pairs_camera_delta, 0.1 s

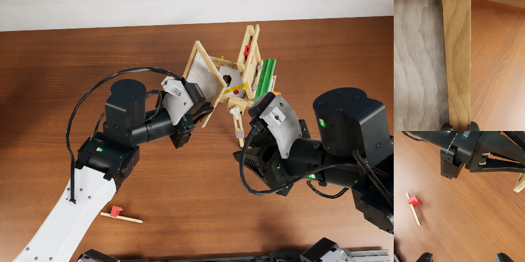R 81 31 536, -69 -8 72, 59 -64 49, 34. L 20 -46 670, 84 -28 45, 46 81 -35, 9. Camera 896, 0 -37 -93

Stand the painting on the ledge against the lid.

R: position x=+0 y=+0 z=+0 grip=-1 | L: position x=-11 y=+5 z=+3 rotation rx=+12.8 ry=-3.5 rz=+2.3 grip=-9
